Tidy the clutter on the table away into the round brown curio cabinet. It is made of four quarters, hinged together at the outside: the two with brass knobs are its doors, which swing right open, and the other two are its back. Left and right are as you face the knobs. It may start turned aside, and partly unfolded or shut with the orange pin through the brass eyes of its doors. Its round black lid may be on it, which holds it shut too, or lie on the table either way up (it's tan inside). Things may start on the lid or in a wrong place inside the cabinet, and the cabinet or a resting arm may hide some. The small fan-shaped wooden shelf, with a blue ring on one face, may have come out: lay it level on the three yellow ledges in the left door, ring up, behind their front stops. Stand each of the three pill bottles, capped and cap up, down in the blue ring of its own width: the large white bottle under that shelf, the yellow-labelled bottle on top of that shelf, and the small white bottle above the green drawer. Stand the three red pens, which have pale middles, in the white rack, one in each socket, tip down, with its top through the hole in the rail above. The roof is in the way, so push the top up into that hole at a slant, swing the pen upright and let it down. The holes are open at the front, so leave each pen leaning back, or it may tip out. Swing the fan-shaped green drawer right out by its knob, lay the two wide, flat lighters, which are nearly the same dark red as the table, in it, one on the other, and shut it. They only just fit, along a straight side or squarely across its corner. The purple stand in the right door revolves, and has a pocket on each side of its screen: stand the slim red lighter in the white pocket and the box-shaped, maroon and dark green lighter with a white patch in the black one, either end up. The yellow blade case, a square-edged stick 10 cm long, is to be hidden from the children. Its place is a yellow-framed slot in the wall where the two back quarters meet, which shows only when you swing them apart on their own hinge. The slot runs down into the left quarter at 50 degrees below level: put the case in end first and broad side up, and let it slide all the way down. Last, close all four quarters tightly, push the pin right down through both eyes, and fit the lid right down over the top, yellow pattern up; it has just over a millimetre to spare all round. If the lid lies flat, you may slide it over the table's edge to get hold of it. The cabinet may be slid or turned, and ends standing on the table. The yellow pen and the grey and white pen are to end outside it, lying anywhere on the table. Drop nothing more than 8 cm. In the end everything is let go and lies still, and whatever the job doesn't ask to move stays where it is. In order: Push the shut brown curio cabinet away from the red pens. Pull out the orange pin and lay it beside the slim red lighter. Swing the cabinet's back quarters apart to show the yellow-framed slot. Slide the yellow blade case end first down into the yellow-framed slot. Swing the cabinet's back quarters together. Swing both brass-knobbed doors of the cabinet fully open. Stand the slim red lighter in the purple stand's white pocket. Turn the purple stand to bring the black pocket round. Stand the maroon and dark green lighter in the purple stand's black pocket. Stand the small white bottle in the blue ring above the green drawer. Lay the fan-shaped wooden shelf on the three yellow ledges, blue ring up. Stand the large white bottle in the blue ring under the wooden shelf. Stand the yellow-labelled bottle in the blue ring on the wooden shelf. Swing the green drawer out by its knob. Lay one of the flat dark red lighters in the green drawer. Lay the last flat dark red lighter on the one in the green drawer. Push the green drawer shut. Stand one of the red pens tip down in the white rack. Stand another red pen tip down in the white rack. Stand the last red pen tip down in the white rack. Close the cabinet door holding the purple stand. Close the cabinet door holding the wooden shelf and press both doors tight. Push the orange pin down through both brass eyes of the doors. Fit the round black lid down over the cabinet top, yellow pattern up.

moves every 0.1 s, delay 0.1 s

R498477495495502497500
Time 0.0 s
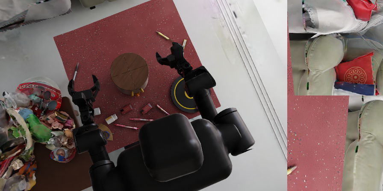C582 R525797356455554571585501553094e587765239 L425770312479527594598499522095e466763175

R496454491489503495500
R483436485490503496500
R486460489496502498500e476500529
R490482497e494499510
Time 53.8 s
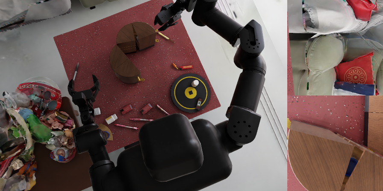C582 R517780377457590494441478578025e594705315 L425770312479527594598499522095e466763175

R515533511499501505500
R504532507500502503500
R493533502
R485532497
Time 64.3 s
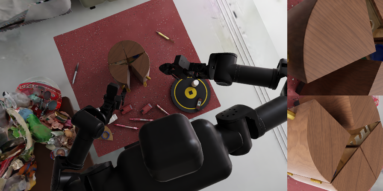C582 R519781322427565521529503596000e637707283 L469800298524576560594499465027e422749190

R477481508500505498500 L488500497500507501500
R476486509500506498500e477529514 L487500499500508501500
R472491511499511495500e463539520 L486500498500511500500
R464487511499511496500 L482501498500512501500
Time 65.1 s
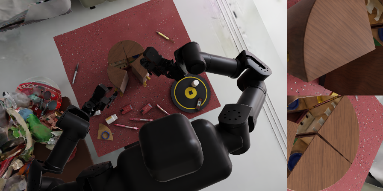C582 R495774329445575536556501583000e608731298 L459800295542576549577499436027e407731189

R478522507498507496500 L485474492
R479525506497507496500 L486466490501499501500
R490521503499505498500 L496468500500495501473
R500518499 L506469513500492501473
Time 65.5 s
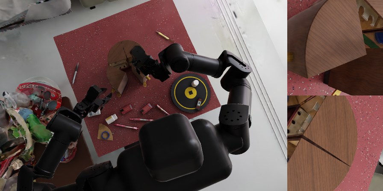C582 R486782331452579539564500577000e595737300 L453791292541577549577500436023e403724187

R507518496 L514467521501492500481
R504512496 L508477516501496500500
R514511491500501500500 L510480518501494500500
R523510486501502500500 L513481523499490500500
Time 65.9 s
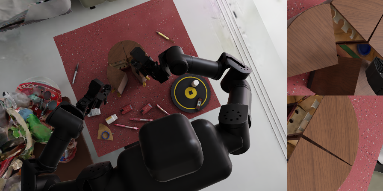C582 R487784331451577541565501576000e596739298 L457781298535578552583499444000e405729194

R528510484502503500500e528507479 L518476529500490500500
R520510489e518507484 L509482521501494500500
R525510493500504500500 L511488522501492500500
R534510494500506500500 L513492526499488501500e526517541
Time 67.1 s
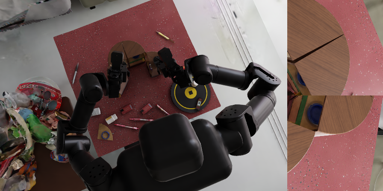C582 R515784335458573553580502560000e621733286 L474780328508580560599500486000e428747229

R500500500500500500500 L500500500500500500500
R500500500500500500500 L500500500500500500500
R496503487 L500499504
R499503492 L502503500
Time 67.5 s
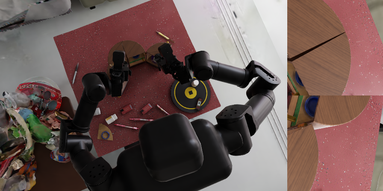C582 R516784337460575552580502560000e620733287 L475783329507580560599500488000e430748230

R500502497
hold
hold
R505507487502502501500 L500507497
R510512474504504502500 L499513494
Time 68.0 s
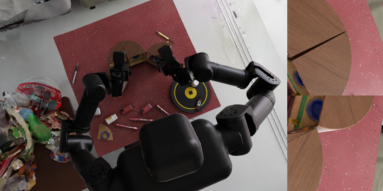C582 R516784336459575553580502559000e621733286 L475784329507580560599500488000e430748229

R513518463504504501500 L499516491499499500500
R508513474502502501500 L499510494
R507518476502503502500 L499505496
R508522479506506502500 L498501497
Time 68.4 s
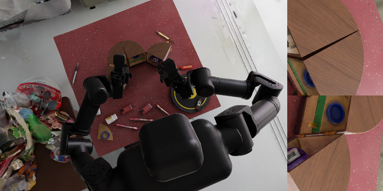C582 R520789326460570560584500555000e626735277 L475788326507580559599499489000e430750226

R510531468504506502500 L498500496
R506521479502503502500 L498499498
R504526489502504501500 L495499491502498500500
R501531497506506502500 L491499482504497500500e488501475
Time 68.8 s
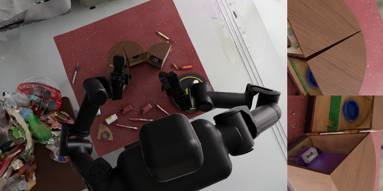C582 R522797319463564568587499549000e628739268 L474788325507580560599499489000e429750224

R501542491505506502500 L489501477504497500500e486501468
R502530493503504501500e490517477 L493502484
R499528502503504501500e487517481 L490501485501497500500
R496529513504505502500 L483499483502495500500
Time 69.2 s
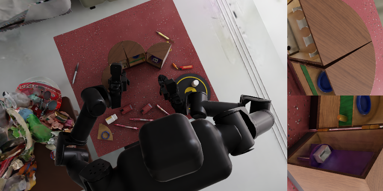C582 R522809318465557575590499543000e623747260 L471788318505577563600499493000e425750215

R496536514504506502500 L478500479503494500500
R498524509503504501500 L486501486502496500500
R496522512503503500500 L484501490500496500500
R493524520504503501500 L477499492500495500500
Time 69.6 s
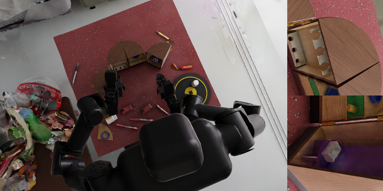C582 R520820322469552580593500537000e615754255 L465788312501576565600499499000e422750205

R492530523504504502500 L470499491500494501500
R497520516503503501500 L481500494500496501500
R503510515 L504503488502497501500
R506504520 L521506481503497501500
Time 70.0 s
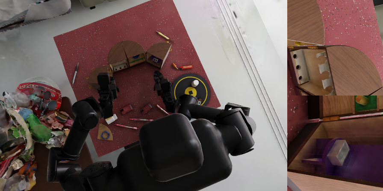C582 R518829328471548583594500533000e606759254 L457788309496575566600500506000e420748199

R507503522 L529510476502499500500
R509502522e498501501 L522514474505498500500
R510501521e499500501 L514519472507495501500
R512500521 L515525466505495500500e515502455
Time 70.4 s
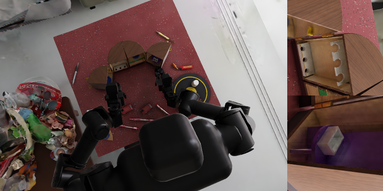C582 R520830336470548583594500534000e606759256 L464792302491569571599501512000e424751190

R508501514 L512517476502498499500
R506500518 L507523486504497500500
R504500521 L500529496508494502500
R505499526 L505543490506494501500
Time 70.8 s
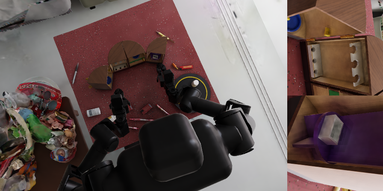C582 R522830342471548583594500533000e606759258 L467799295485562577598501518000e429752179

R504499518 L503529493503496500500
R503499512 L499528501503497500500
R501500508 L493528513506496501500
R500500509 L493536513505495501500
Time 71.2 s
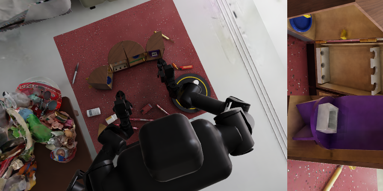C582 R523830347471548583594500533000e605758260 L467811296480556580597500524000e436755175

R500500506 L495524509503497501500
R503495495 L494521512502498501500
R506490484 L490523520504497501500
R507489478 L489527523504496502500e525514518
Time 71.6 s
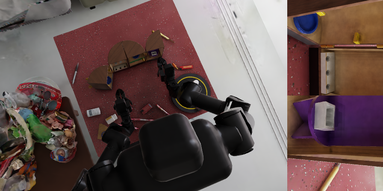C582 R523828347471547583594500533000e605758260 L464822301475551582596500529000e443759178

R504493483 L492520515502497501500e518510512
R501498492 L483512510502498500500
L473509510
L466506508
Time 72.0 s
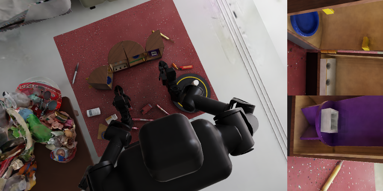C582 R524826342471547583594500533000e609757258 L460829306473548583595499531000e448762183

L465501505
L464498508
L463498512
L465498518
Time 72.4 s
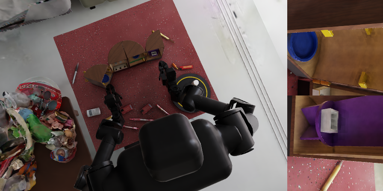C582 R524826342471547583594500533000e609757258 L447830309473548583595499531000e443761185

L468499520
L479499515e500502510
L487498511e503502507
L492499509
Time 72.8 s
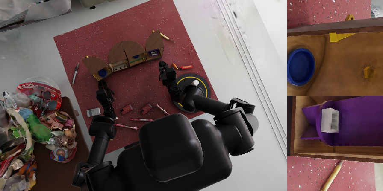C582 R525826342471548583594500533000e609757258 L438830315472548583595499532000e441761189

L496497500
L501494493
L504494489
L504495491
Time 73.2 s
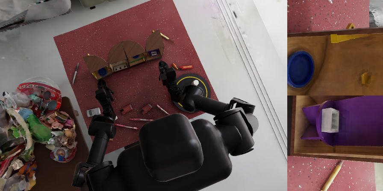C582 R525826342471548583594500533000e609757258 L437829315472547584595499532000e441761188

L503496493
L502496494
L502496494
L502496493
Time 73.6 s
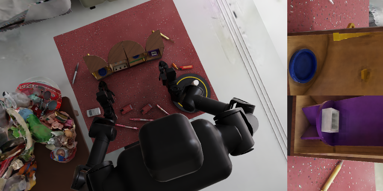C582 R525826342471548583594500533000e609757258 L439827312472548584595499532000e440760185

L501497494
L500499497
hold
hold
